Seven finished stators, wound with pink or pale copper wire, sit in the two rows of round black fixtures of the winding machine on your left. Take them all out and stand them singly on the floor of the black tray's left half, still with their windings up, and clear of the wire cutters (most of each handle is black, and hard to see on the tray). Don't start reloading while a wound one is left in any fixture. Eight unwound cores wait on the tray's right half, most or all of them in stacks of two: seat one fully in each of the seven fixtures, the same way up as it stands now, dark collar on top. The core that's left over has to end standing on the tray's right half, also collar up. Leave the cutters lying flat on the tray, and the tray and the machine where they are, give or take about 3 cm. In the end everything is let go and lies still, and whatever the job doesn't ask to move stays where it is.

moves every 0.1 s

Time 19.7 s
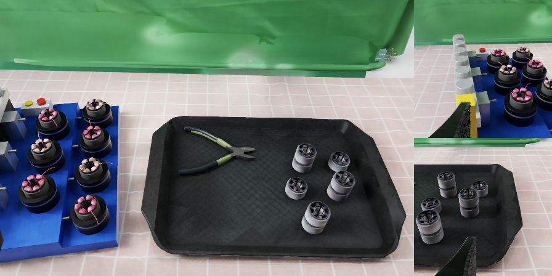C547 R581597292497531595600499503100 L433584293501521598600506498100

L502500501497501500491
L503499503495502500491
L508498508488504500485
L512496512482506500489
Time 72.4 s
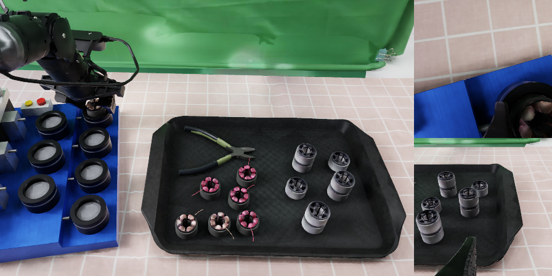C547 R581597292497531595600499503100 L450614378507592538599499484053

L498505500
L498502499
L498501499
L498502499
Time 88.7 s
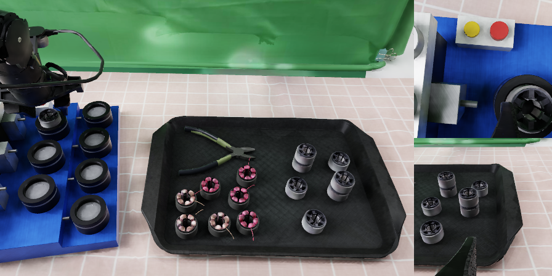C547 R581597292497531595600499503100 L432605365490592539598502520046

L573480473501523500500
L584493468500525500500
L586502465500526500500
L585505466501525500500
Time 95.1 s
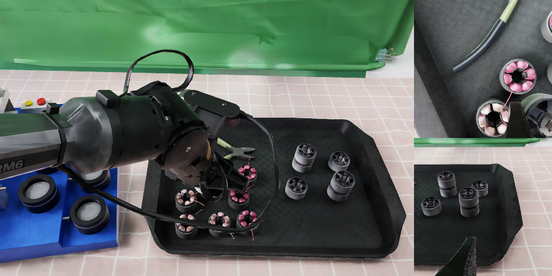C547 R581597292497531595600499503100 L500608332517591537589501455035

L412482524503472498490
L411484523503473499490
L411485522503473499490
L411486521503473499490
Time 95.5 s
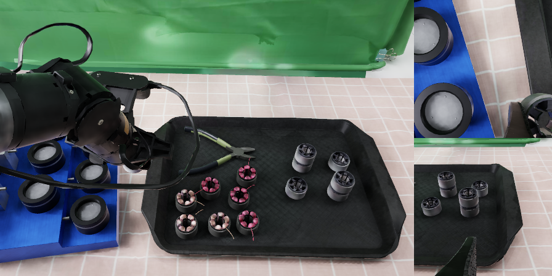C547 R581597292497531595600499503100 L474605338507591541598501482035

L411487521502473500490
L416489519502475500490
L421490516502477501490
L437495512501481501490
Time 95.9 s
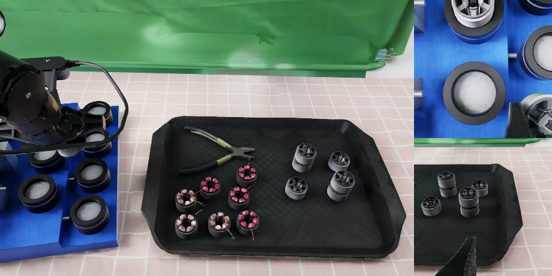C547 R581597292497531595600499503100 L444604345493590542599501514035

L450500510501484501490
L469505507501490500490
L483509506501495500490
L493506505
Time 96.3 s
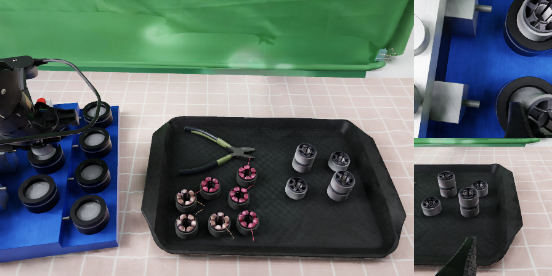C547 R581597292497531595600499503100 L434606346489590542597501524035

L496503503
L497500502
L496499502
L496499502
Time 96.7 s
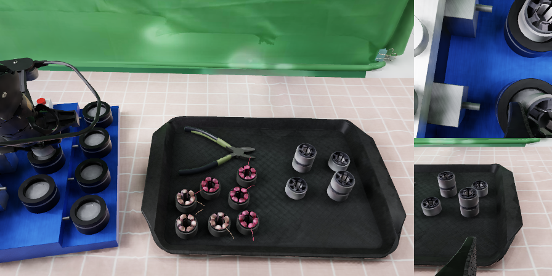C547 R581597292497531595600499503100 L434606346489590542597501524035

L497499502
L498499501
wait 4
L501502500
L501505500499500501490
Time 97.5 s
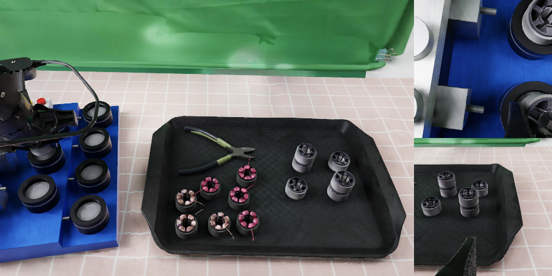C547 R581597292497531595600499503100 L433606347488590542597501525035

L501508500498500501490
L501511499497500500490
L501511498497500500490
L502510498497500500490
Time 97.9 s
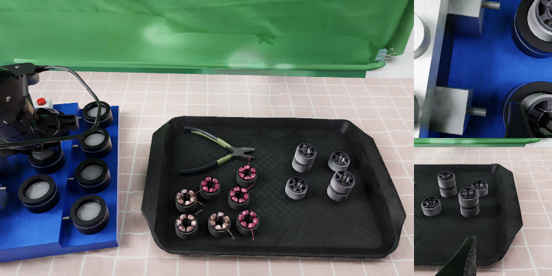C547 R581597292497531595600499503100 L433609347488591540597502525035

L502507499
L501505500
L501503500
hold
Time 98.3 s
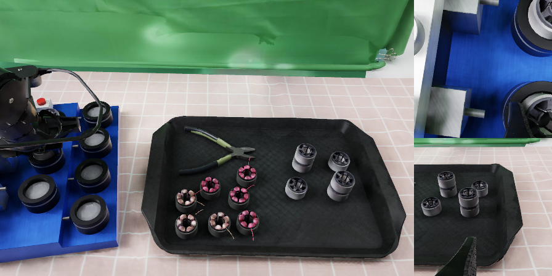C547 R581597292497531595600499503100 L433610347488591539597503525035

hold
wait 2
L501501499500500500514
L501501499500500500513
L501492499500500499509
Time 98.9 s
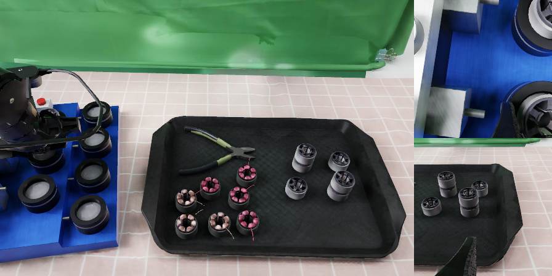C547 R581597292497531595600499503100 L433610347488591539597503525046

L501483500
L515471498500507499500
L529462496500513499500
L554469493501519499500
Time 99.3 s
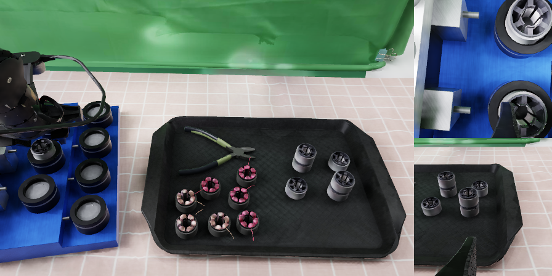C547 R581597292497531595600499503100 L438603347491591540598502517046

L575481491501524499500
L586493489501525499500
L588498489501526499500
L588503490500526500500
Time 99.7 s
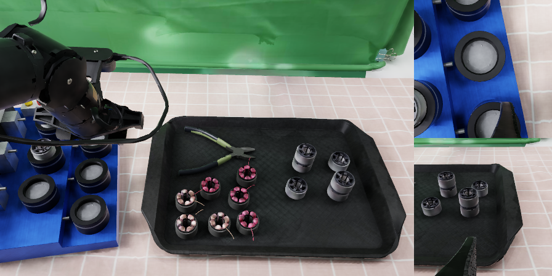C547 R581597292497531595600499503100 L466601345503591542599501489046

L588507491500526500500
L588508491500526500500
L588509490500525500500
L588510490501526499500
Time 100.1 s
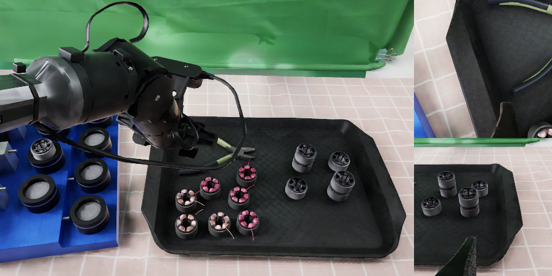C547 R581597292497531595600499503100 L495604344515591539592502461046

L587511489500526499500
L587512489500526499500
L586512489500526500500
L579512488500524500500
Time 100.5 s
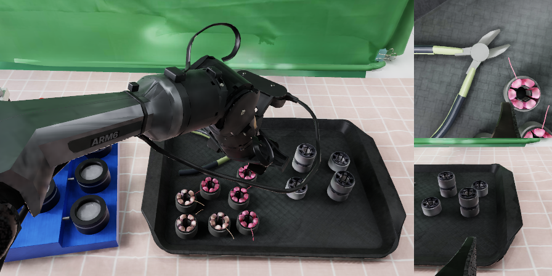C547 R581597292497531595600499503100 L524609342526591533577501437046

L571512488500522500500
L555514489499518500500
L543515491499515501500
L525515493499510501500
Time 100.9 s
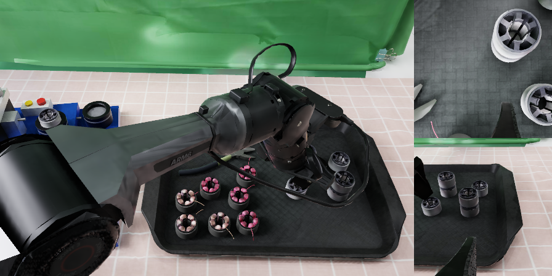C547 R581597292497531595600499503100 L542616341532591527564501423046

L513513494500505500500
L505507495
L504500496
L503499496
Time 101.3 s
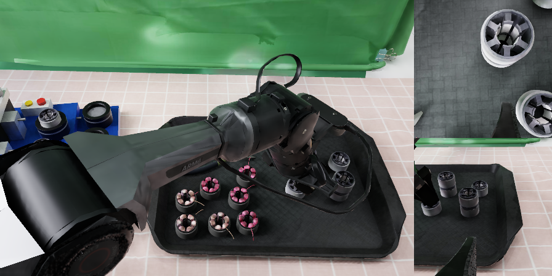C547 R581597292497531595600499503100 L544618340532591527562501422046

L503499495
L502499496
L503499496
L502498496
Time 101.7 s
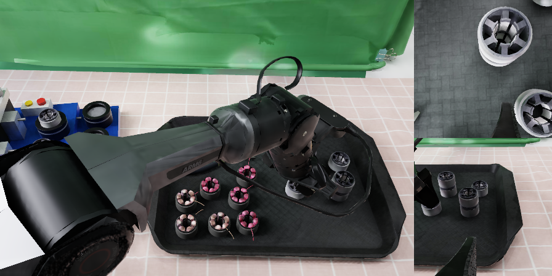C547 R581597292497531595600499503100 L544619340532591526562501421046

L502497497
L501497499
L501496500
L500496501
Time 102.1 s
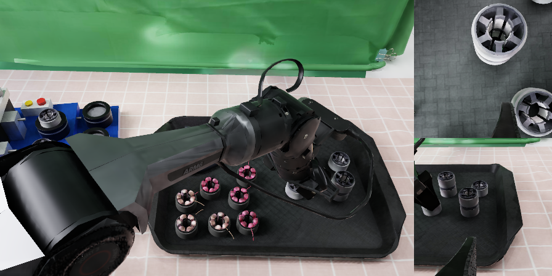C547 R581597292497531595600499503100 L545619339532591526562501421046

L500496501
L500498501
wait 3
L500505501
L501510502
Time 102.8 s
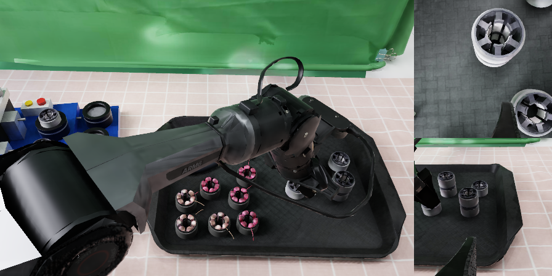C547 R581597292497531595600499503100 L545618339533591527561501421046

L501515502
L501521502
L500522501
L499520500
